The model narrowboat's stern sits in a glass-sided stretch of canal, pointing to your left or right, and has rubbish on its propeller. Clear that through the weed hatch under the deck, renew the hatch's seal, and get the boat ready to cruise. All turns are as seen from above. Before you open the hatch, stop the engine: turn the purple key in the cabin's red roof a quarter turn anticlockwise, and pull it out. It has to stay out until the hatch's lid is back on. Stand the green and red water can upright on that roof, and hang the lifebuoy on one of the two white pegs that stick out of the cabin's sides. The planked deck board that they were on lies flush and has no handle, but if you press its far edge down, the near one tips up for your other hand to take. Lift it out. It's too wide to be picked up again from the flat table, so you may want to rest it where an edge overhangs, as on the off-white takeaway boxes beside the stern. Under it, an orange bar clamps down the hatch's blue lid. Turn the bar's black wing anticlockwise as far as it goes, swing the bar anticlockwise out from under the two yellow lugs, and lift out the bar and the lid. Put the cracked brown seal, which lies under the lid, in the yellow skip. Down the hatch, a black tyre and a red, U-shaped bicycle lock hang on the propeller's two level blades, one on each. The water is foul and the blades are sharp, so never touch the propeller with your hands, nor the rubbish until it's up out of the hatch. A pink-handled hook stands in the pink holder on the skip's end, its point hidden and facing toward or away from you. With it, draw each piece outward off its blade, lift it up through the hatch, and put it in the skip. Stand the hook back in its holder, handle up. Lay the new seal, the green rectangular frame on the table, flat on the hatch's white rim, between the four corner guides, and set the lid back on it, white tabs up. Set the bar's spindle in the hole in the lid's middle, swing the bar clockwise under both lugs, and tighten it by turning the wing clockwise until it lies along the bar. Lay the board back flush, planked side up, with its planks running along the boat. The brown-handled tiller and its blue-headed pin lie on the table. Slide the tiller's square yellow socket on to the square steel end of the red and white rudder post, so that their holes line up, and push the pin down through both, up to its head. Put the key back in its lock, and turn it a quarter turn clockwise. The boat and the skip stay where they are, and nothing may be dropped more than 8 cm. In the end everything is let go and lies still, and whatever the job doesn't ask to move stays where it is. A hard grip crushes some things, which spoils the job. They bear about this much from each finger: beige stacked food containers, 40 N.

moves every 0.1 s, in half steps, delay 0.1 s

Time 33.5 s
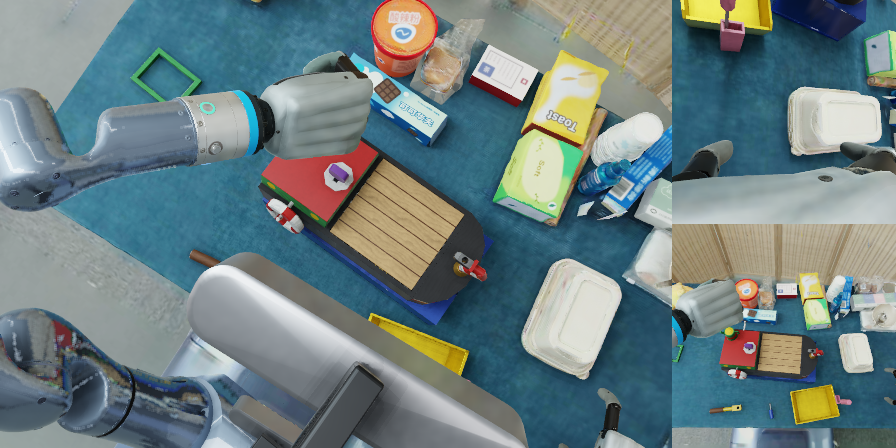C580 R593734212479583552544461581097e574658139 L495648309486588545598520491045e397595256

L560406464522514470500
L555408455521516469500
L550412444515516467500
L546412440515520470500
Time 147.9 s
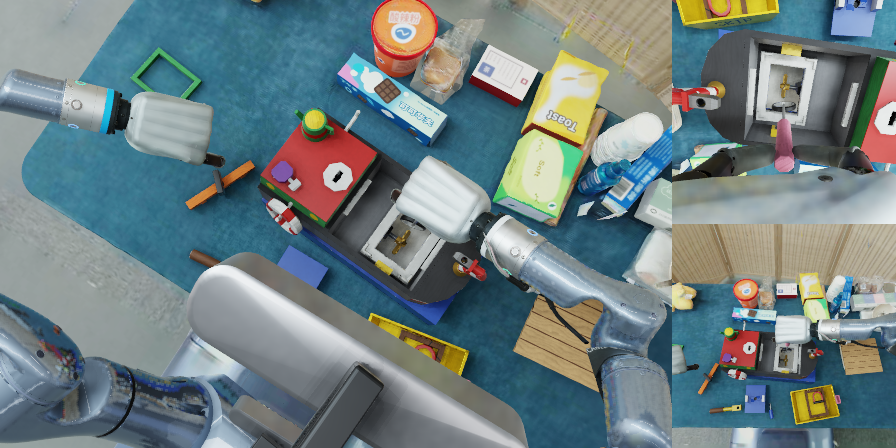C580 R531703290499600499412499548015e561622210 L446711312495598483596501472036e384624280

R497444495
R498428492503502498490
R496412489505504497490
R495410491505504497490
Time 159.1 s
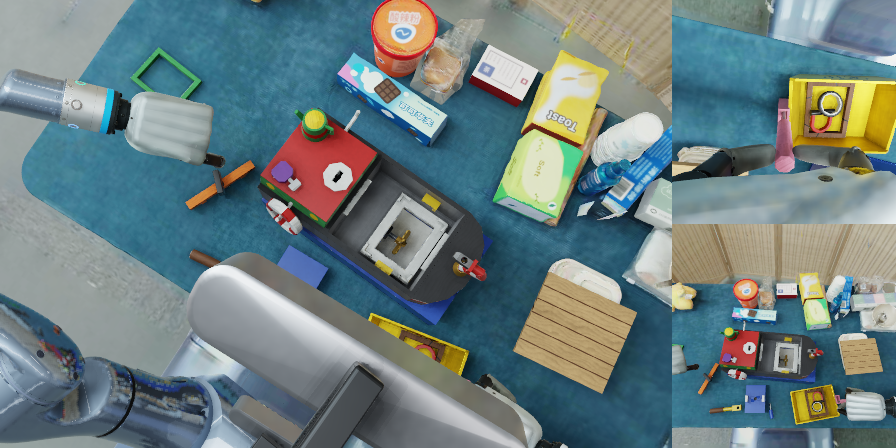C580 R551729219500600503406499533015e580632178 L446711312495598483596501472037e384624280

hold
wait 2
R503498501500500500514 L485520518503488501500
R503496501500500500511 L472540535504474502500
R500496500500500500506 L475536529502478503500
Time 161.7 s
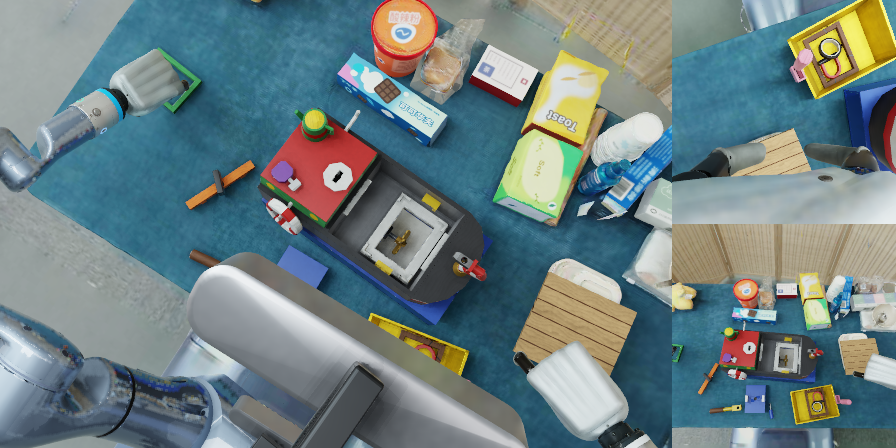C580 R573713230487599491437499578035e575618174 L418751350489599496579511561037e370663269

R531486516496518500500 L478538525501476502500
R520490509497512499500 L487522513500486500500
R508496505 L490518511500490500500
L486518515503488501500
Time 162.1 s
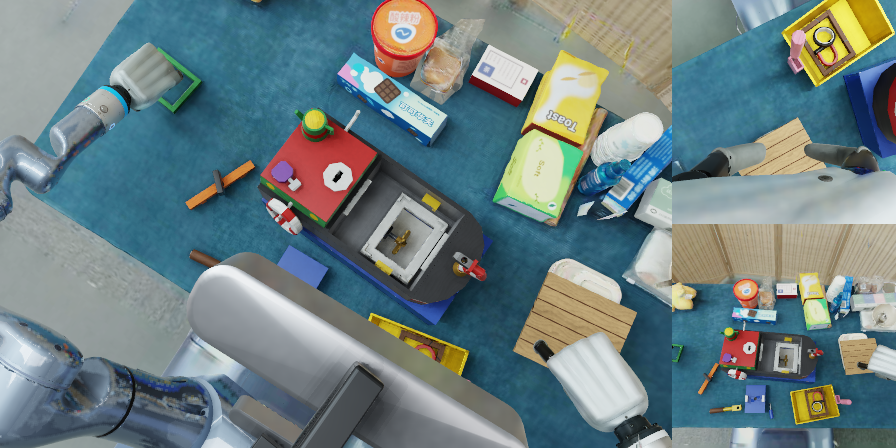C580 R577711232486598490444500583035e574616174 L415757354489599496571511570037e372676264

L489520513503488501500
L490516511501492502500
L492512507500494500500
L495508508500494500500
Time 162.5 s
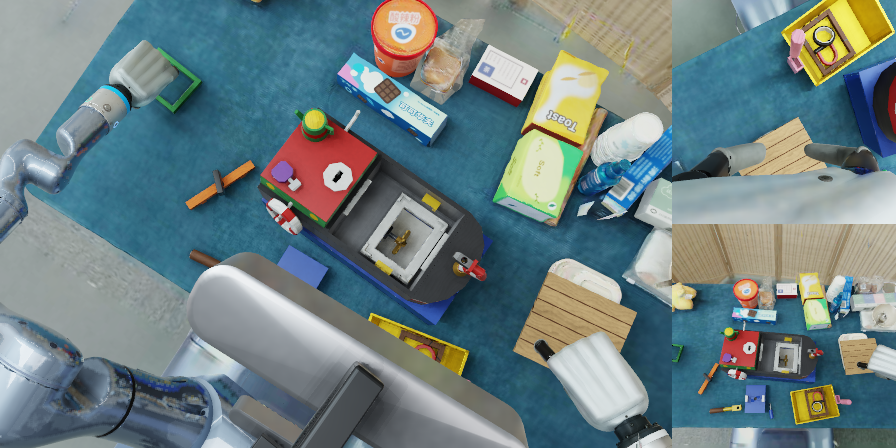C580 R577711233486598490444500583035e574616174 L413760356489599496566511574037e375683261

L495508508501494502500
L495510510
L493510509501494502500
L499504505e510516494
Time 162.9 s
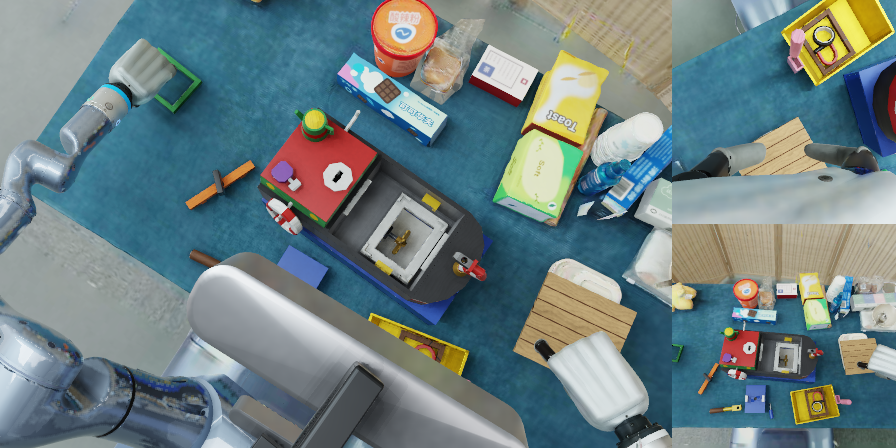C580 R577711233486598490444500583035e574616174 L411762358487599496563511577037e377687261

hold
hold
hold
hold
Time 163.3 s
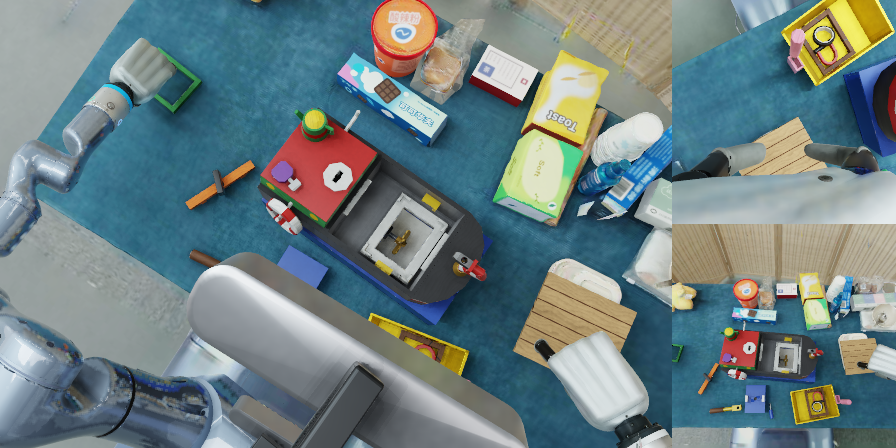C580 R577711233486598490444500583035e574616174 L411762358487599496562511578037e378688260

L501512502
L500520500
L503520498
L504516500499502498492
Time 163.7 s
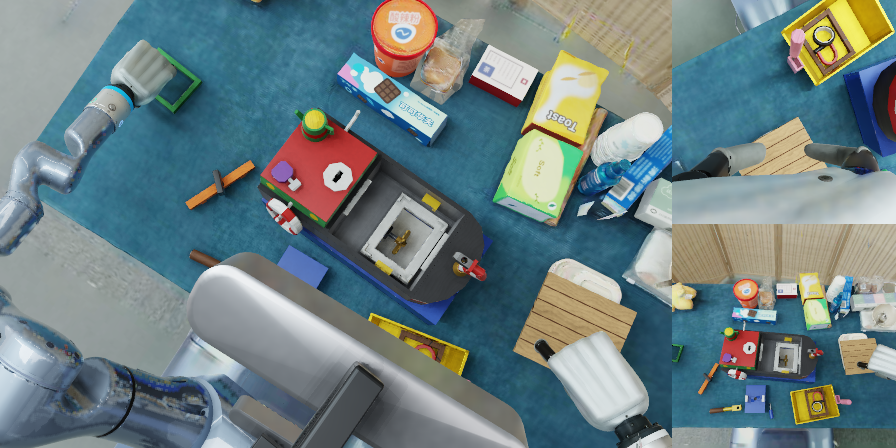C580 R577711233486598490444500583035e574616174 L411765358487599496562511578037e379688261

L504514500499502498492
L501512502
L503514501
L502512499
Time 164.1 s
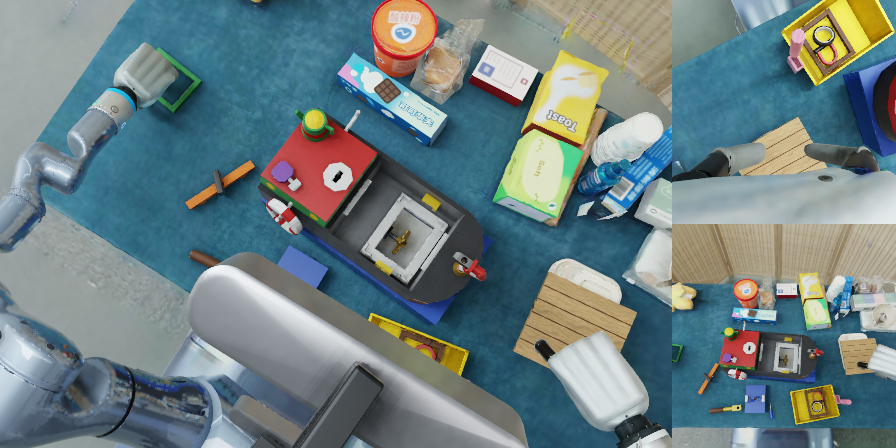C580 R577711233486598490444500583035e574616174 L411768358487599496563511577030e379688263

L503508498500500500484
L501510497500500500484
L499508498500500500484
L500502500500500500489
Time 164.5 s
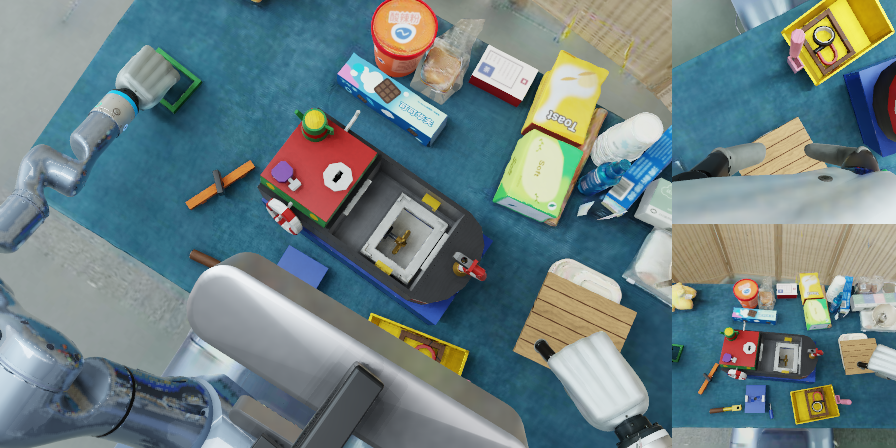C580 R577711233486598490444500583035e574616174 L411769358488599497563511577009e380689263

hold
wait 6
L503472498
L507444496500502500496
L515418491502512499496
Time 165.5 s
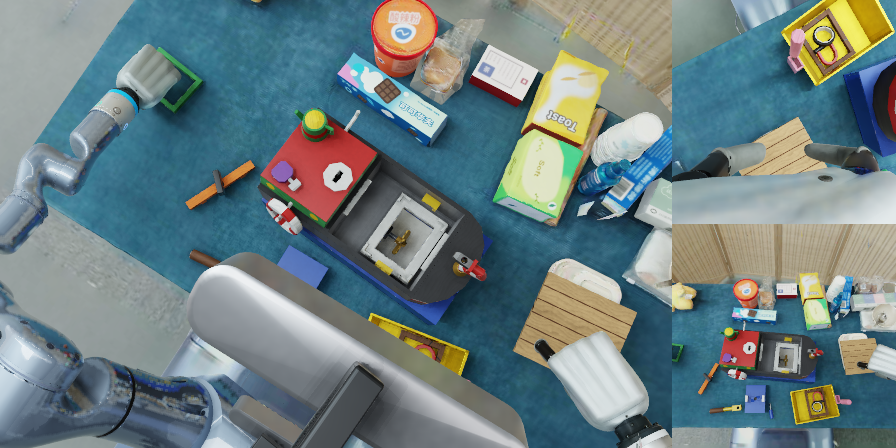C580 R577711233486598490444500583035e574616174 L413763358488599496564510576008e377685262

L521408480500520500496
L529404475501524502496
L531406474499526503496
L535406472498526501496
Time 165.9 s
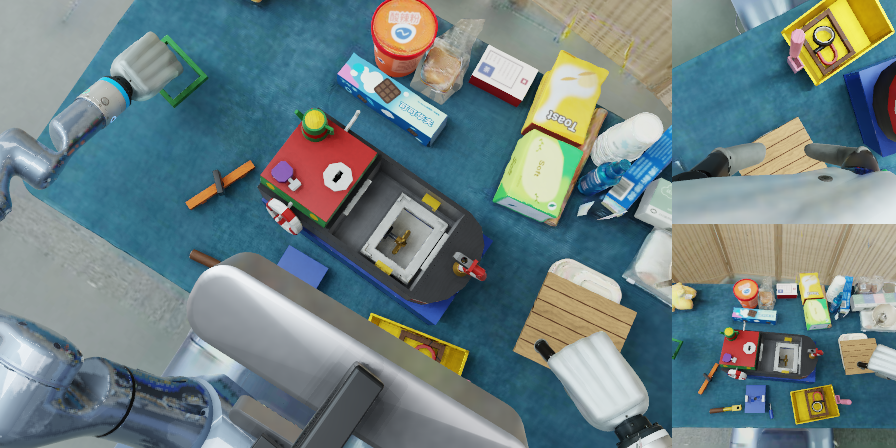C580 R577711233486598490444500583035e574616174 L420744353488599498576511565008e370668264

L537402476501526502496
L541402475503528501496
L540402478503528501496
L546402475503530501496
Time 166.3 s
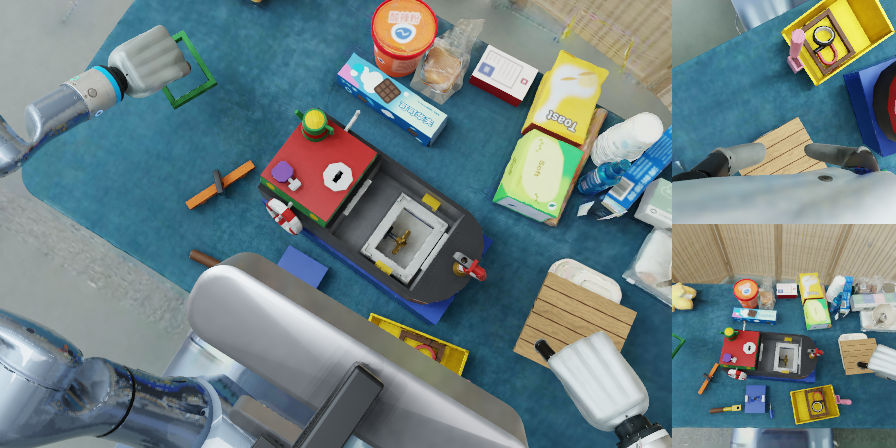C580 R577711233486598490444500583035e574616174 L428725347488599500586510549008e371640270

L551406472503530501496
L561418466504532502496
L570428460504534502496
L567450460501530502496
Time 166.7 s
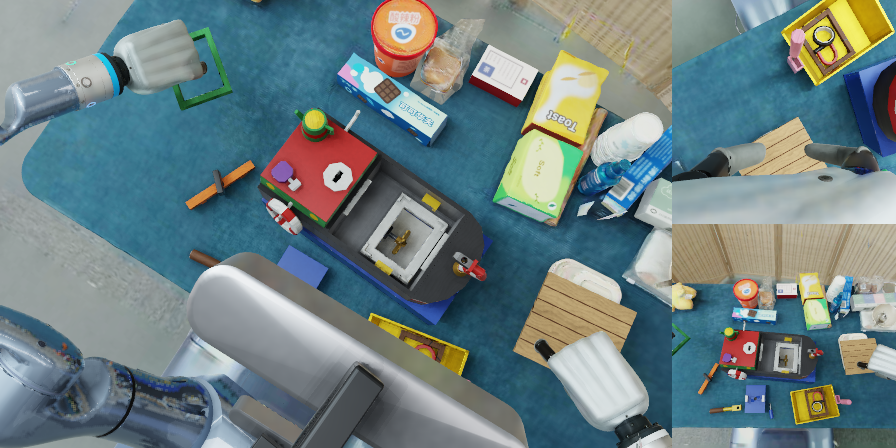C580 R577711233486598490444500583035e574616174 L441708339489599503595510530008e379619271

L560468464503524501496
L557478463503522501496
L562484463500522500496
L564490464500520500496
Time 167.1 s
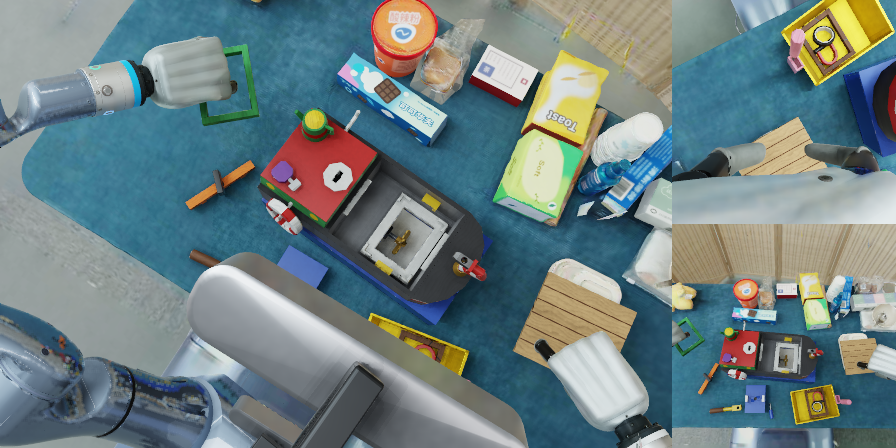C580 R577711233486598490444500583035e574616174 L453703332489599505598510514008e384614272

L563494462500520500496
L538496477502512499496
L538498477502512499496
L549502468500514500496e519500516
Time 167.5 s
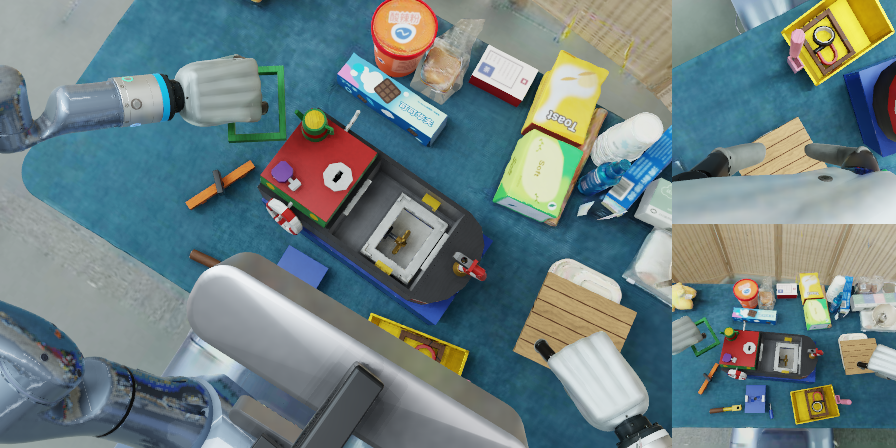C580 R577711233486598490444500583035e574616174 L463702326489599507599511504008e386614274

L564498459500520500496e524500521
L538498477497510499496
L536500478500512500496
L549504468500516500496
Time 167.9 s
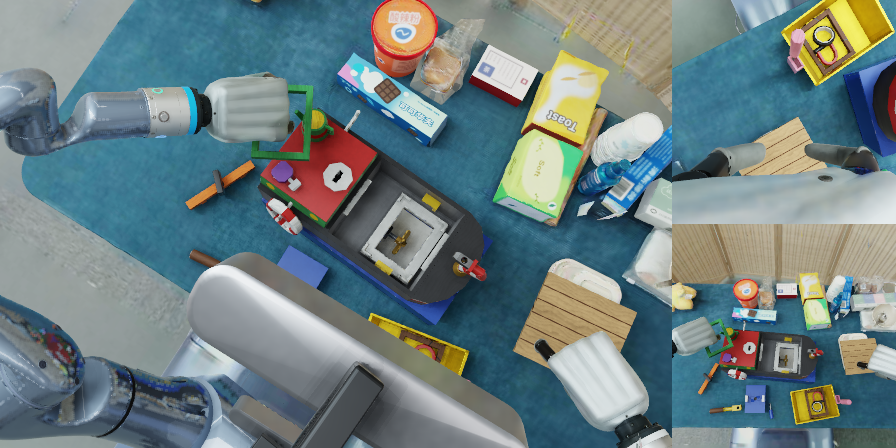C580 R577711233486598490444500583035e574616174 L472702321490599507599511494008e389615278

L564502459500520500496
L537502476500512500496
L537508476500512500496
L549514468500516500496
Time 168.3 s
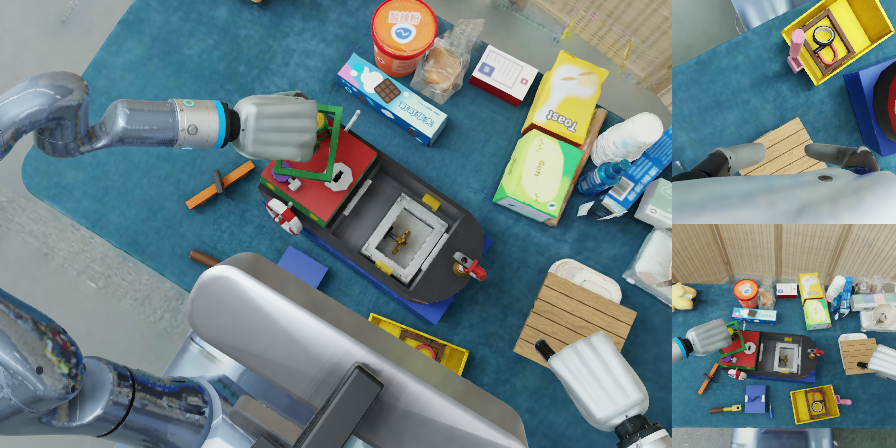C580 R577711233486598490444500583035e574616174 L482703314490599508598511484008e393617282

L562514460500520500496
L536508478500512500496
L534514479502512499496
L546524472500516500496
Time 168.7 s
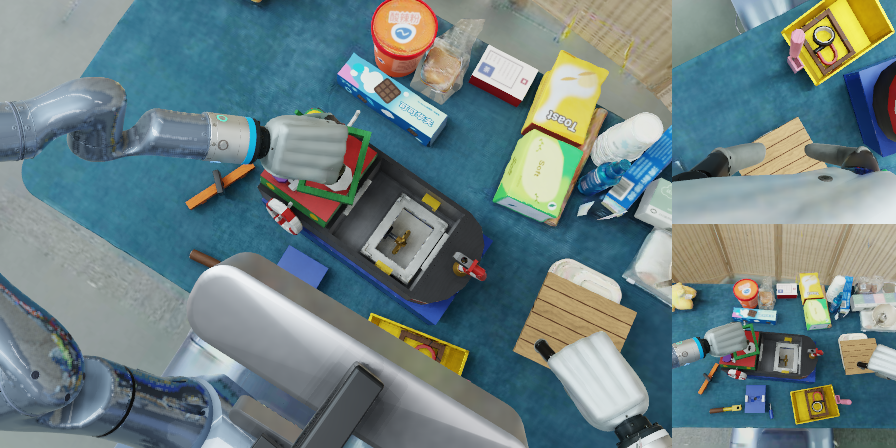C580 R577711233486598490444500583035e574616174 L491706309492599510596511474008e398620287

L558528460498520501496
L535516477500512500496
L532520479500512500496
L543532474500516500496
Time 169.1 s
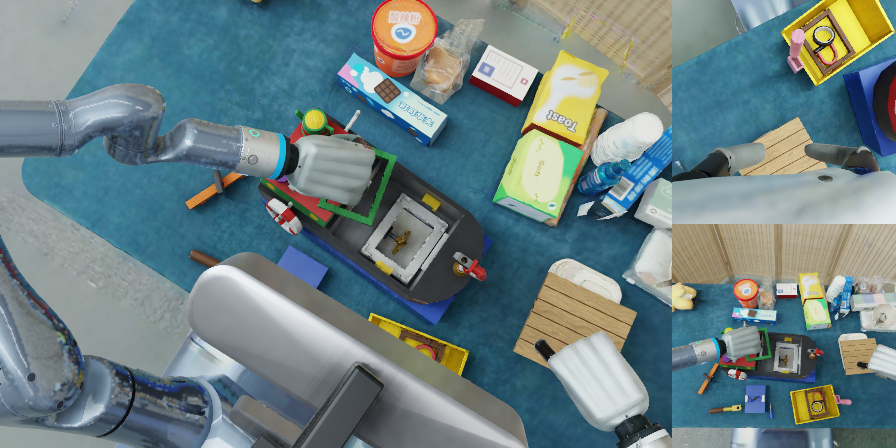C580 R577711233486598490444500583035e574616174 L501711303492599511592511462008e406626293

L553538464499520498496
L531524474499512498496
L529526478500512500496
L538534477500514500496
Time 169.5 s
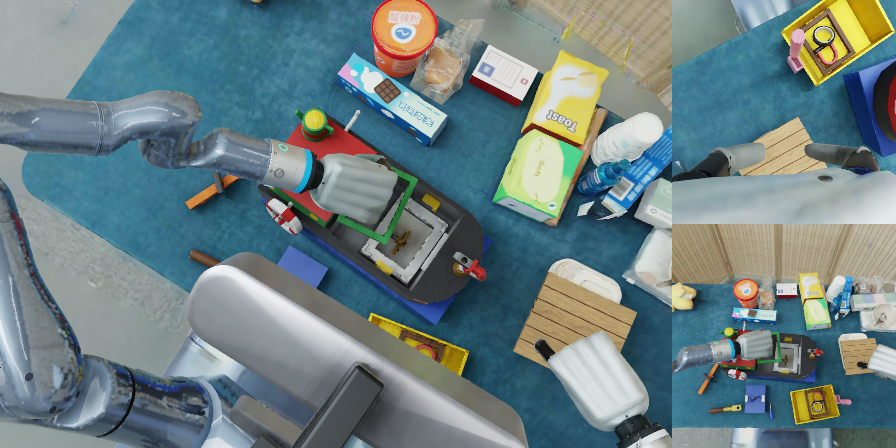C580 R577711233486598490444500583035e574616174 L508717299494599511589511455008e412632297

L538534470500516500496
L531528474500514500496
L525522480500510500496
L518518484500508500496
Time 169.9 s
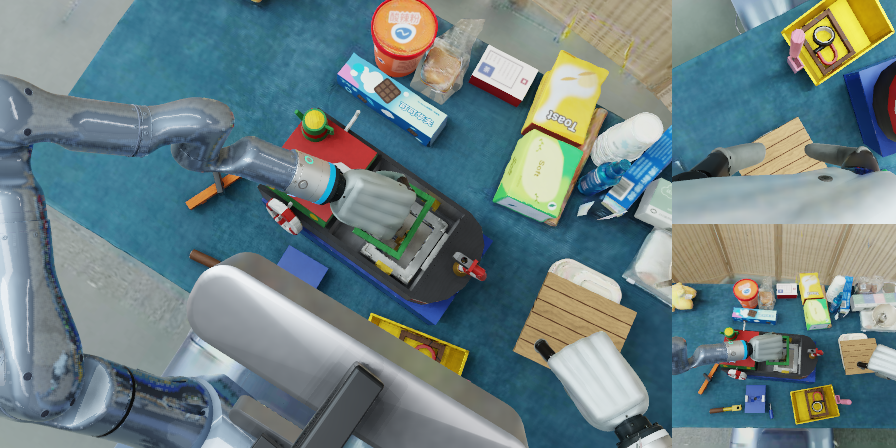C580 R577711233486598490444500583035e574616174 L515723294495599512584511447008e419636299

L516514488500508500496
L513512490500506500496
L510510489497506499496
L509510492
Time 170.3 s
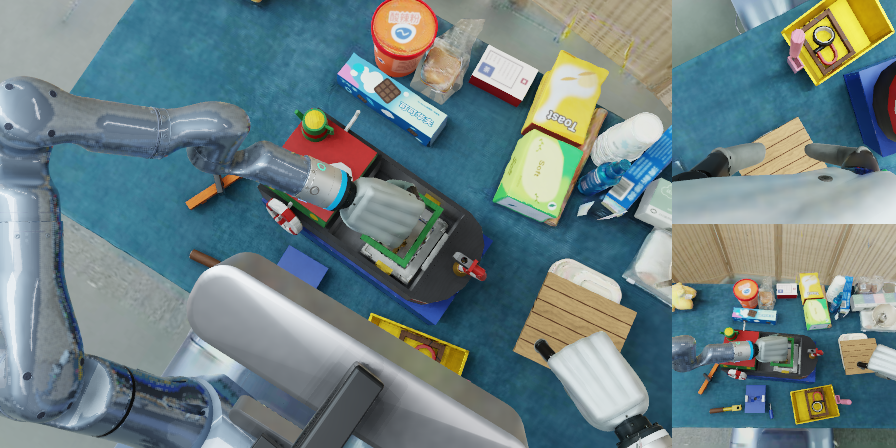C580 R577711233486598490444500583035e574616174 L518725293495599512582511444008e423639299

L509508492500504500496
L508508490
L506508494500504500496
L503504498
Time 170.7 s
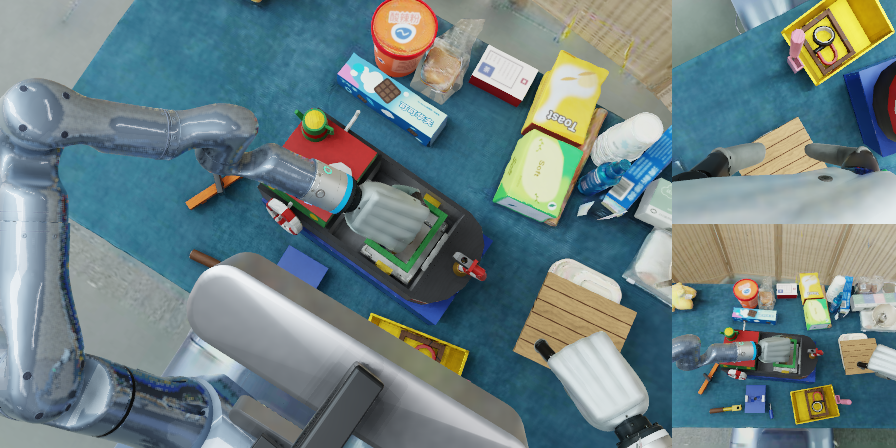C580 R577711233486598490444500583035e574616174 L519727291495599512581511442008e425640300

hold
hold
hold
hold
hold
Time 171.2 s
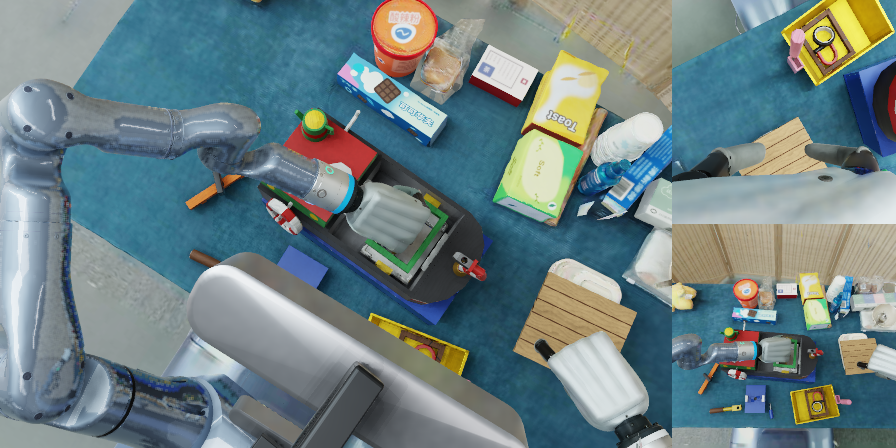C580 R577711233486598490444500583035e574616174 L519727291496599512580511442008e426641300

hold
L503522498
L507544496499498498496
L504554495
L503550498
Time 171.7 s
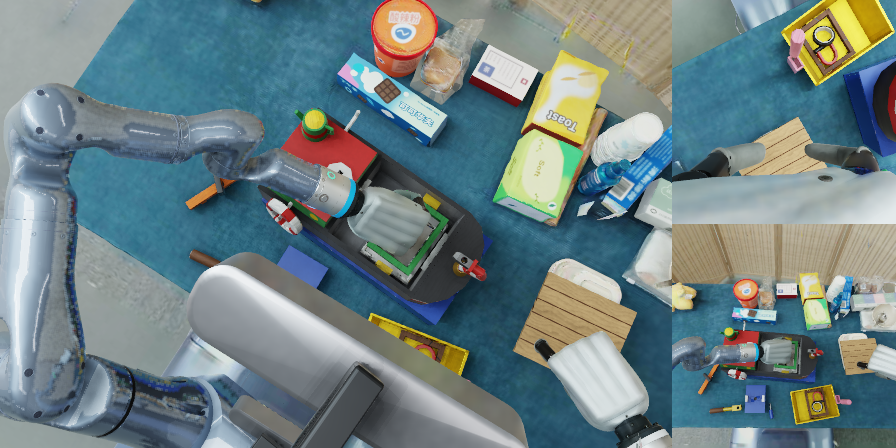C580 R577711233486598490444500583035e574616174 L520734291496599512581510442008e427647300

L502534499
L502528499
L501526502
L499524498
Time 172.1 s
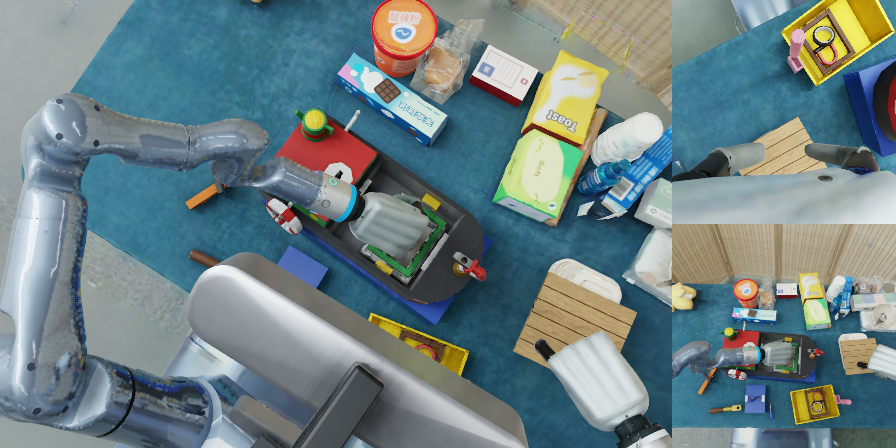C580 R577711233486598490444500583036e574616174 L521741291496599512581510442008e427653300

L497518499
L498512501
L500510500
L499512498
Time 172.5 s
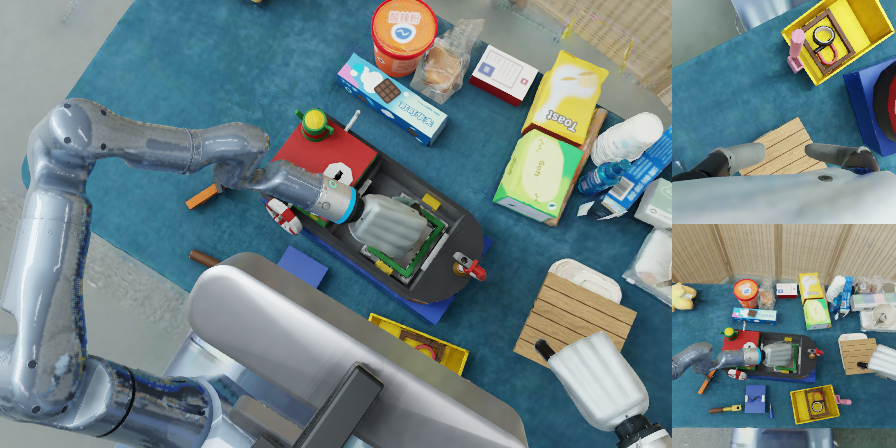C580 R577711233486598490444500583036e574616174 L521744291496599511581510442008e428656300

L497514499
L498508501
hold
L499500498499500498514
